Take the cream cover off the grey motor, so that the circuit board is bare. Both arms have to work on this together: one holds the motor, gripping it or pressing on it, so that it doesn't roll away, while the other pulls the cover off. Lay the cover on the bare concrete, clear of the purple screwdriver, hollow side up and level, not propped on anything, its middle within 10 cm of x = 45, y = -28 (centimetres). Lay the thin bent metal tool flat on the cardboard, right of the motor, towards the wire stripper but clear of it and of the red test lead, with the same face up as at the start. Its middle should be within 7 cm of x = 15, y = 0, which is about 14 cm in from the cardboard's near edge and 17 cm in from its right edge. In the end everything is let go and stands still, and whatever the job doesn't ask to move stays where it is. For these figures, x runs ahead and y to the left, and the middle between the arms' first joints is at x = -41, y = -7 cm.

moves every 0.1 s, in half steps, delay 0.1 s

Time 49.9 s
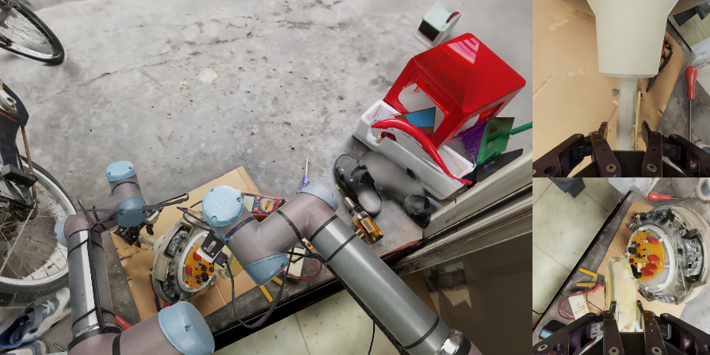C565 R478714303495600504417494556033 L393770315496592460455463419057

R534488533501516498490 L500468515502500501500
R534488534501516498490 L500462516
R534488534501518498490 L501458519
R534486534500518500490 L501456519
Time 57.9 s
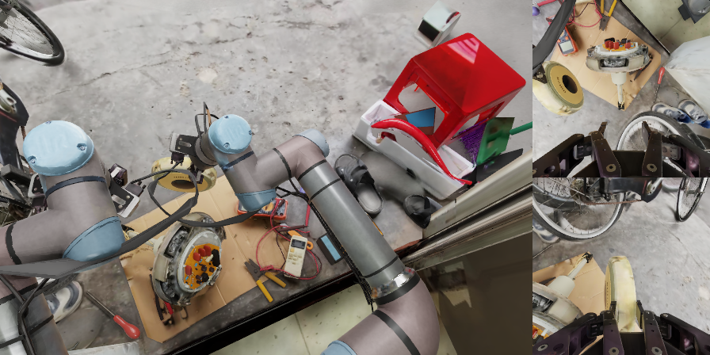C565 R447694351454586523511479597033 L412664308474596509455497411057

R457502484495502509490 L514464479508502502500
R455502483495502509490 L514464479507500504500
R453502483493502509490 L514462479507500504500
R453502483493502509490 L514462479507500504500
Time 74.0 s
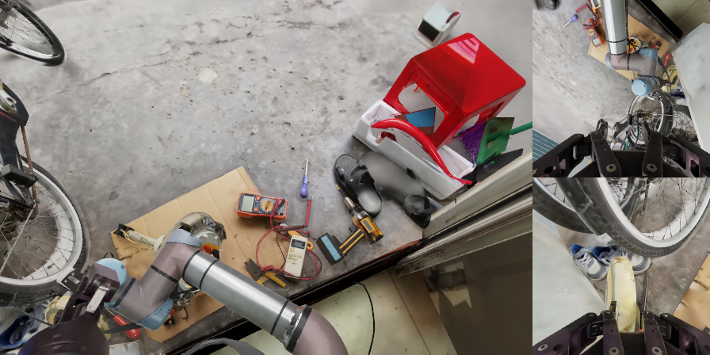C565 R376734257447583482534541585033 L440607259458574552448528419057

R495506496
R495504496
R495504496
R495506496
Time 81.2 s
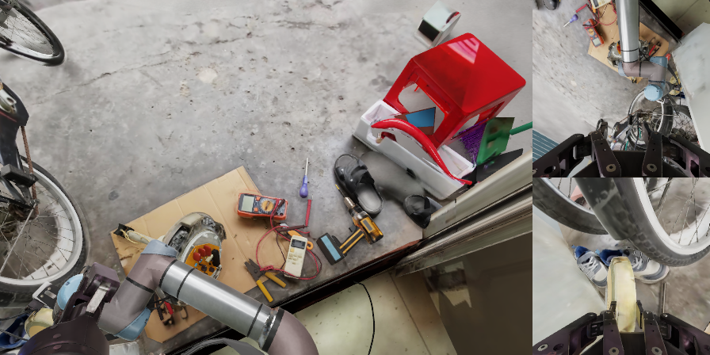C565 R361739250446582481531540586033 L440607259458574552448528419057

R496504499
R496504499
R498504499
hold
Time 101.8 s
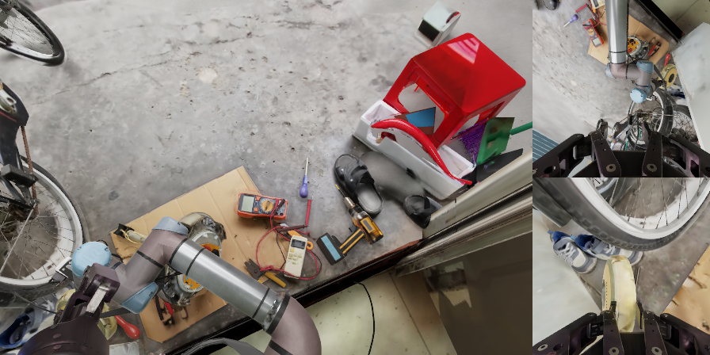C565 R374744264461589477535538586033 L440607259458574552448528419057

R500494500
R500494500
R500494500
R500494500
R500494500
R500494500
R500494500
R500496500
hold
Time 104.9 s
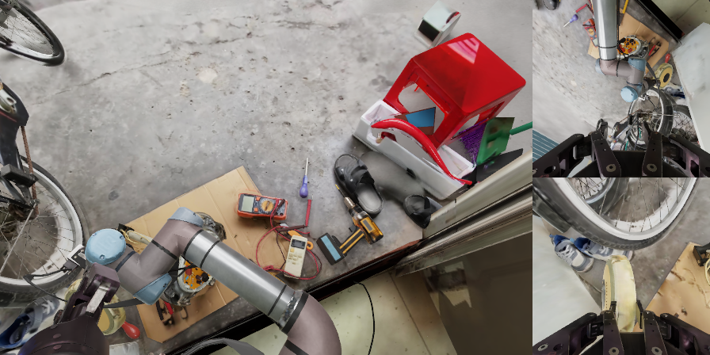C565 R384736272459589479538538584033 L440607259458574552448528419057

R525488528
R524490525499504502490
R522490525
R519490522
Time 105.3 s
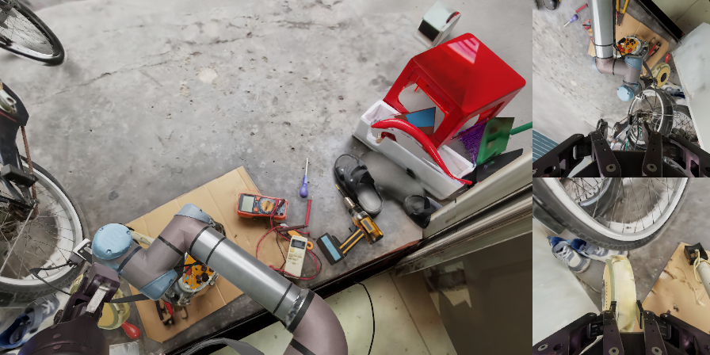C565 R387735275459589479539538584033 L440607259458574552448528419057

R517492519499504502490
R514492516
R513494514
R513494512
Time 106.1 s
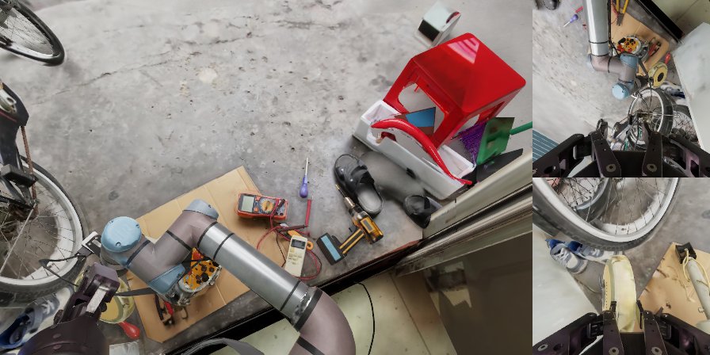C565 R390734278458588480541538583033 L440607259458574552448528419057

R508494508
R506494508
R506494508
R506496508
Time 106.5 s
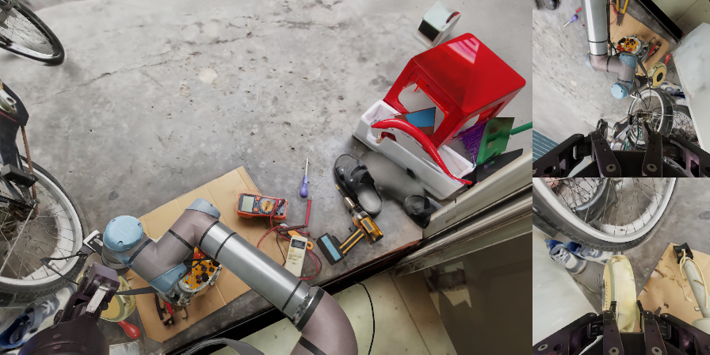C565 R391734279458588481541538583033 L440607259458574552448528419057

R507496506
R507496506
R507496506
R507496506
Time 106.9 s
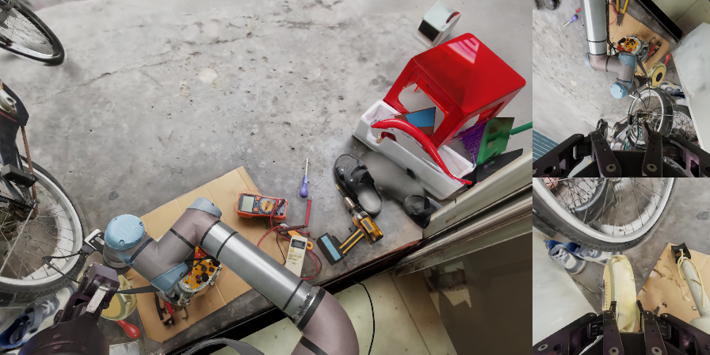C565 R392734280458589481541538583033 L440607259458574552448528419057

R507496506
R507496506
R505496505500502500490
R505496505
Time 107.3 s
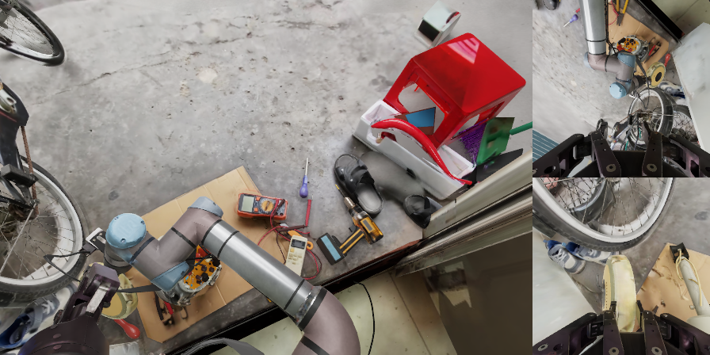C565 R393734281458589481541538583033 L440607259458574552448528419057

R503496505
R501496502
R501496502
hold
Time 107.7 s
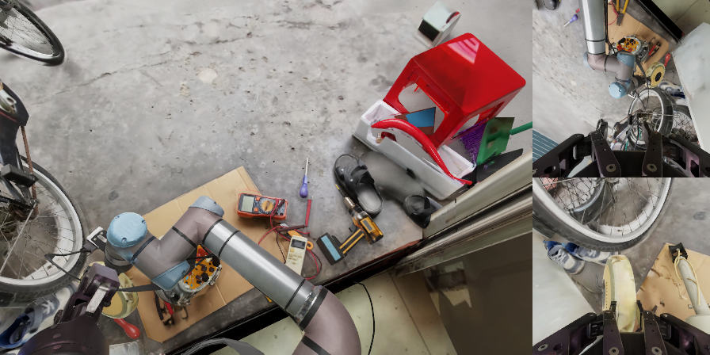C565 R393733281457589481542538583033 L440607259458574552448528419057

hold
R512464532508498508490
R524430563518496516490
R536402593527492522490
R545384612534490526490
R554378625540490528490
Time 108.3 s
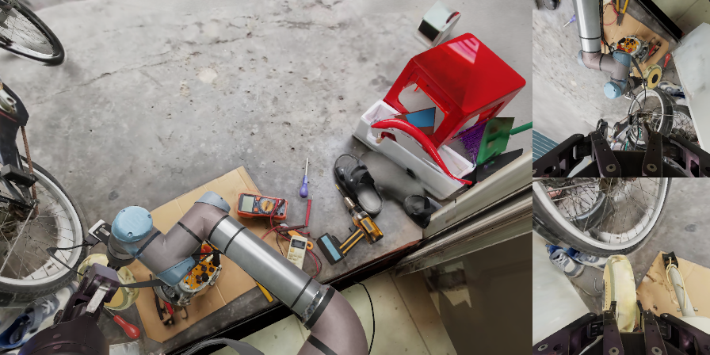C565 R396725289452587487538534586033 L440607259458574552448528419057

R543406597533492522490
R546406602536492520490
R553410608538492521490
R559406623543490523490
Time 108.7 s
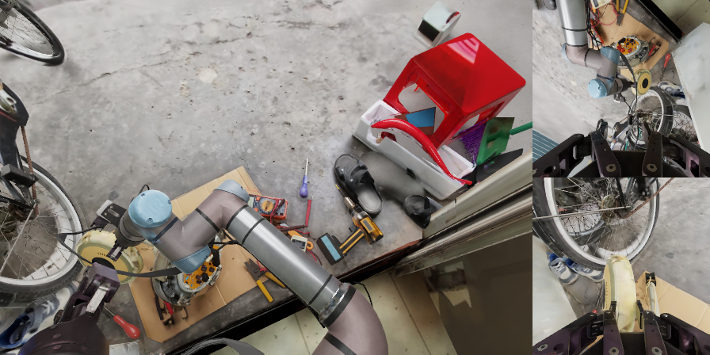C565 R402712302444583498532524592033 L440607259458574552448528419057

R554424611538490519490
R545442592533492516490
R536462572526494510490
R528474556521496508490
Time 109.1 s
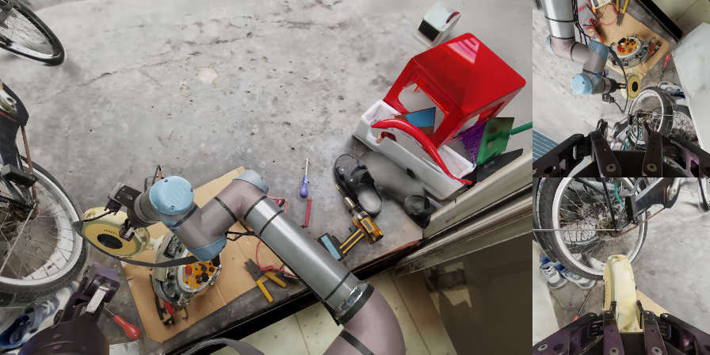C565 R408703316437577509527511596033 L440607259458574552448528419057

R526480549519496505490
R522482546517496505490
R523484544517496505490
R520486541515496504490
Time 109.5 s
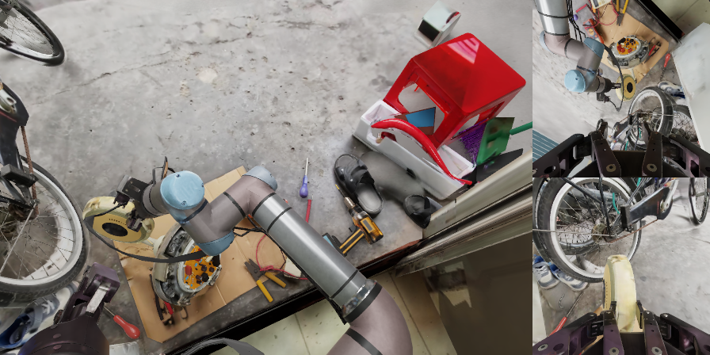C565 R411701321435575513526505597033 L440607259458574552448528419057

R522490541515496504490
R522494541513496504490
R524498542514494502490
R524500542514494502490
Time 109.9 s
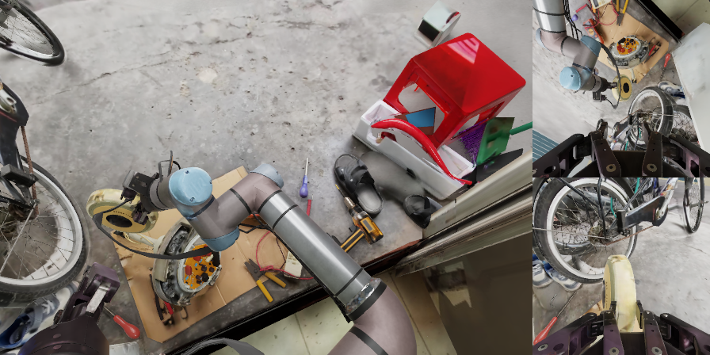C565 R414699327434573517524499597033 L440607259458574552448528419057

R524500542514494502490
R524502542514494502490
R525502542514494502490
R524502540514496502490
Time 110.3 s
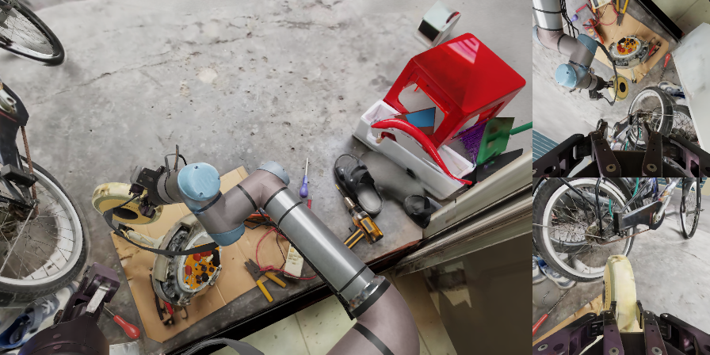C565 R417699331433572519522494597033 L440607259458574552448528419057

R527502539513494499490
R530502535513494497490
R532504534512494495490
R534504533512492495490
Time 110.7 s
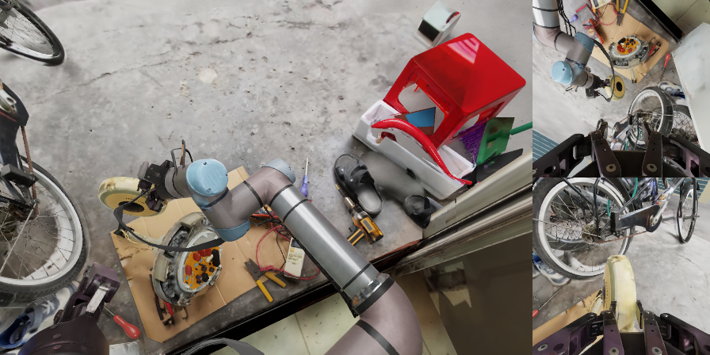C565 R420700336433571522520489597033 L440607259458574552448528419057

R536504533510492494490
R536504533510492494490
R537504531510492494490
R536504529508494494490
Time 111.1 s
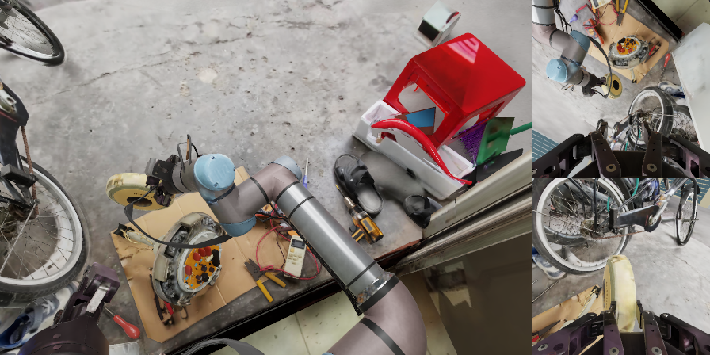C565 R425700340434571523516483597033 L440607259458574552448528419057

R536504527508494492490
R539502523507494491490
R542502522507492491490
R544502521507492491490
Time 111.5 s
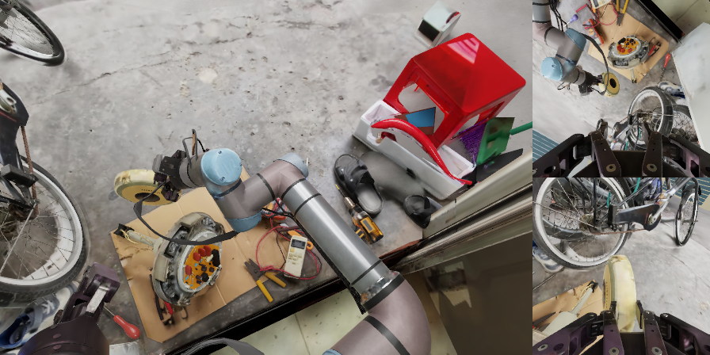C565 R429700343435572524513480597033 L440607259458574552448528419057

R544502521507492491490
R545500519505492491490
R545500519505492491490
R545500519505494491490
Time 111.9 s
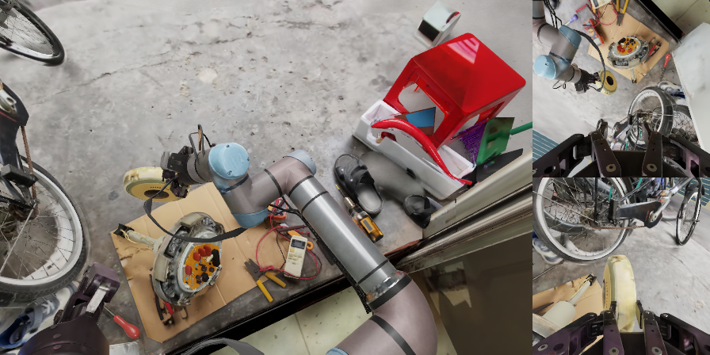C565 R434700346437574524510477597033 L440607259458574552448528419057

R544502521505494491490
R544504521507494491490
R543506523507494491490
R543506523507494491490
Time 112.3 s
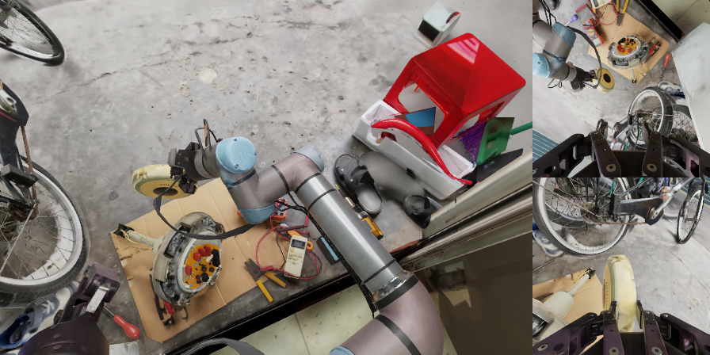C565 R440700348439576524506475596033 L440607259458574552448528419057

R543506523506494493490
R543506523506494493490
R543508523508494494490
R542508522508494494490
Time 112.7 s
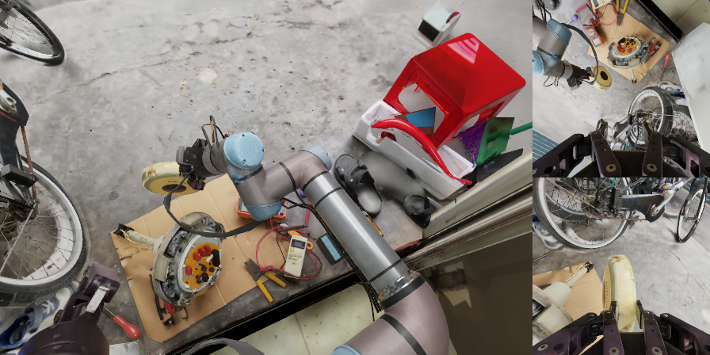C565 R445700351441577525503472596033 L440607259458574552448528419057

R539508523508496494490
R539510525508496494490
R538510527508496494490
R540512528509496496490
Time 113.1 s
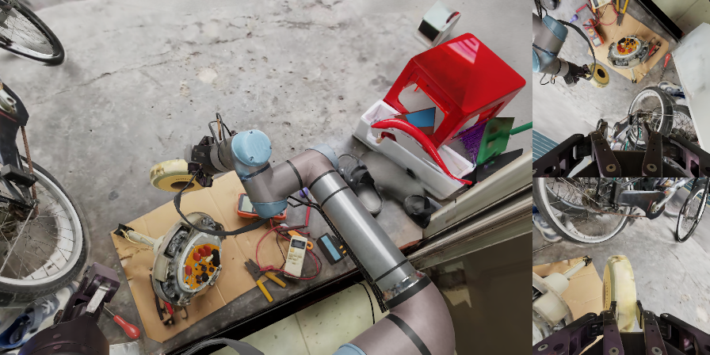C565 R450701354442577526501469595033 L440607259458574552448528419057

R539512530509496496490
R539512530509496496490
R539514530509496496490
R536512527509496496490
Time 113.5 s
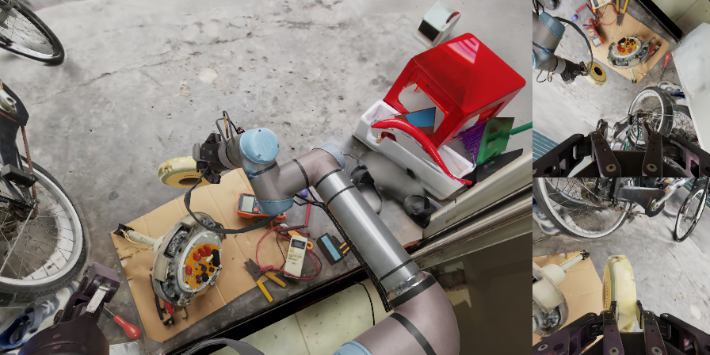C565 R454702357443577528499465594033 L440607259458574552448528419057

R536514529509496496490
R536514529509498496490
R535516531509498496490
R535516531509498496490
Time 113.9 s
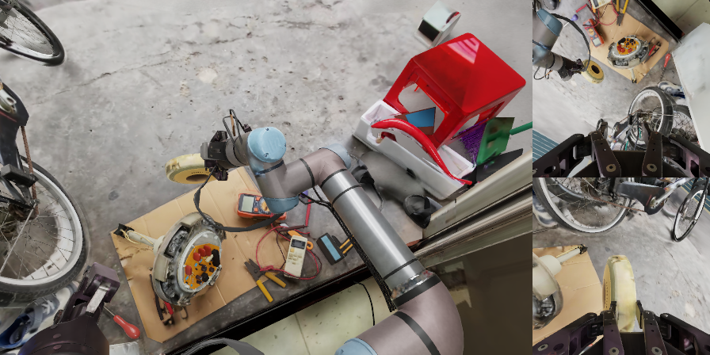C565 R459703361444577531497461592033 L440607259458574552448528419057

R537518531511498497490
R537518531511498497490
R537518531511498497490
R536516529511498497490
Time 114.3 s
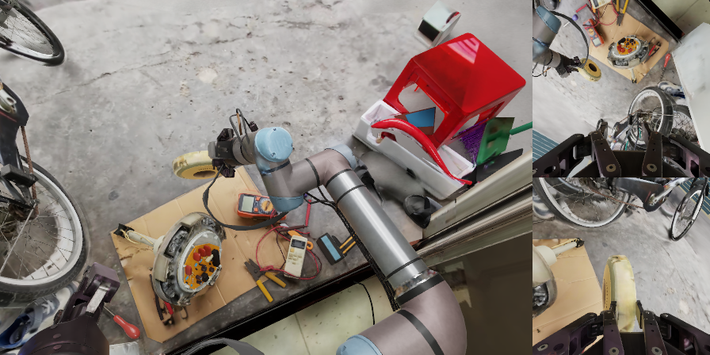C565 R463705365445576534496458590033 L440607259458574552448528419057

R534516528511498497490
R534516528511498497490
R536518529511498497490
R536518529511498497490
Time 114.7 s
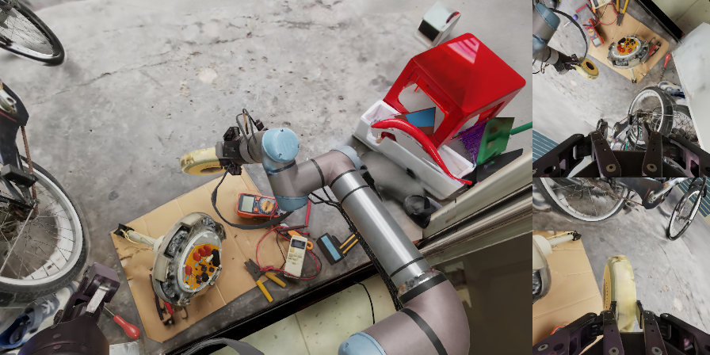C565 R467707368445575537495453588033 L440607259458574552448528419057

R535520531511498497490
R535520531511498497490
R535520531511498497490
R536520529511498497490
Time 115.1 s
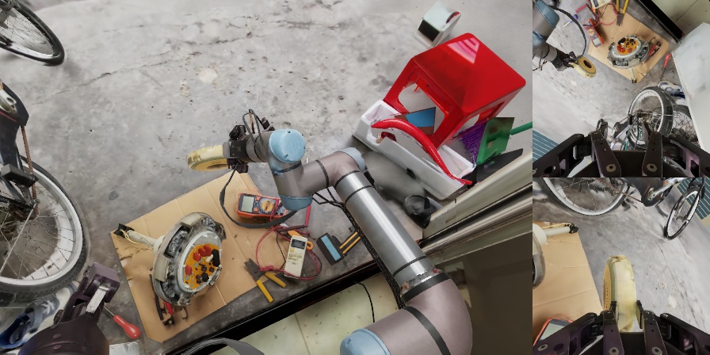C565 R472709372446574540494449586033 L440607259458574552448528419057

R536520529511498497490
R536520527511500497490
R536520527511500497490
R536522527513500497490
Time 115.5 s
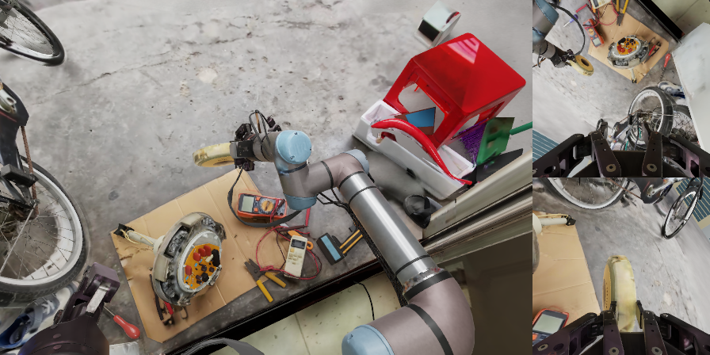C565 R476711375447573543493446584033 L440607259458574552448528419057

R538520527513500497490
R538520527513500497490
R538520527513500497490
R536520527511498497490
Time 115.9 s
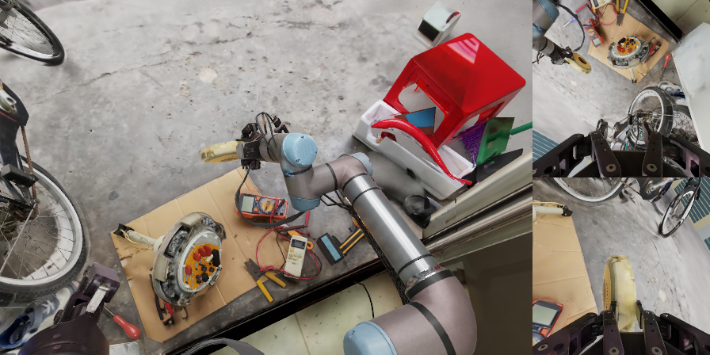C565 R481713378447571547493441581033 L440607259458574552448528419057

R537520525511498497490
R537522525511500497490
R537524523511500497490
R537526523512500495490
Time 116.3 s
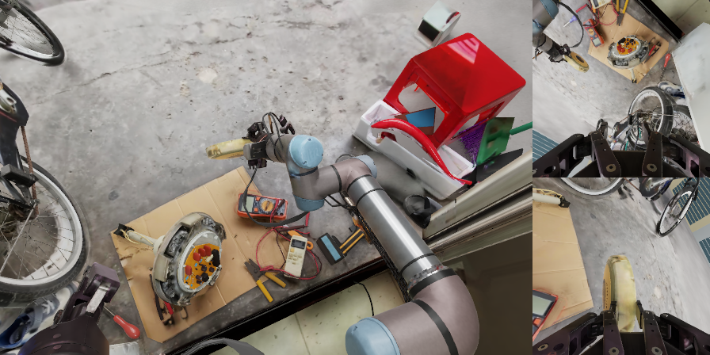C565 R485715381448569550492437577033 L440607259458574552448528419057

R539526523512500495490
R539528523512500495490
R539528523512500495490
R537528523511500497490
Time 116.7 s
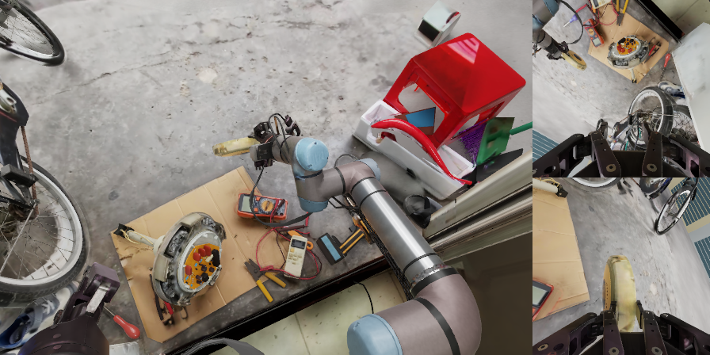C565 R490717384449567554491433574033 L440607259458574552448528419057

R540528522511500497490
R540528520511500497490
R540530520512500495490
R540530520512500495490
